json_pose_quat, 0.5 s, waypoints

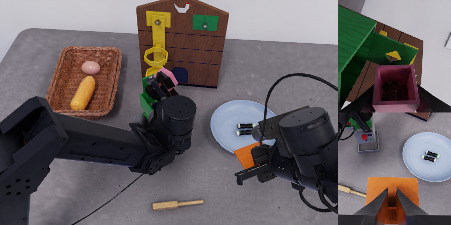R 216 -154 224, 62 33 -71, 47 -88 -1, 9. L 415 41 204, 97 23 -5, -4 40 92, 38. Camera -131 -16 743, 64 5 -77, 9 -100 0
{"right": {"position": [0.216, -0.154, 0.224], "rotation": [0.095, -0.898, -0.221, -0.370], "gripper": 0.009}, "left": {"position": [0.415, 0.041, 0.204], "rotation": [0.527, 0.324, 0.650, 0.442], "gripper": 0.038}}

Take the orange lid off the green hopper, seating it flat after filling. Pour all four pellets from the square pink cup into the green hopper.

{"right": {"rotation": [0.096, -0.897, -0.227, -0.368], "gripper": 0.000}, "left": {"position": [0.407, 0.047, 0.205], "rotation": [0.620, 0.193, 0.679, 0.342], "gripper": 0.000}}
